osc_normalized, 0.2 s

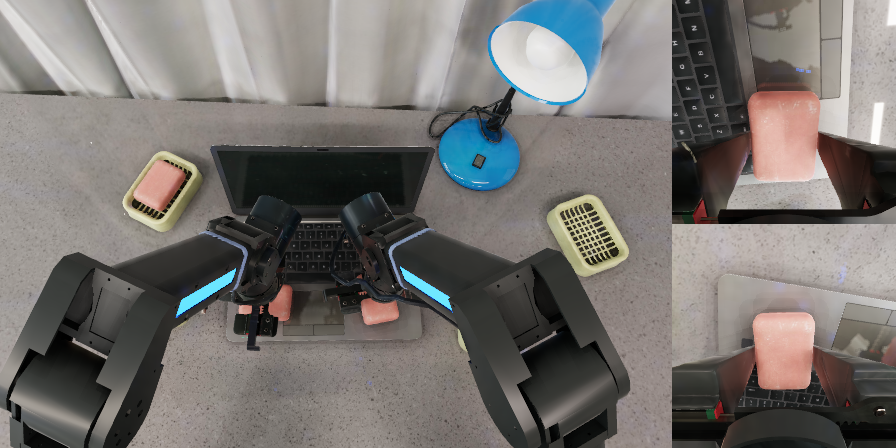R 338 -86 33, 0 1 -100, -15 99 1, 55. L 337 86 33, 0 0 -100, -100 10 0, 55. Camera 152 -3 844, 36 -2 -93, -2 -100 2

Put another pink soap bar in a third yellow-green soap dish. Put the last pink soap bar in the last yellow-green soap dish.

[0.000, 0.000, 0.000, 0.000, 0.000, 0.000, 0.65, 0.000, 0.000, 0.000, 0.002, 0.004, 0.000, 0.65]
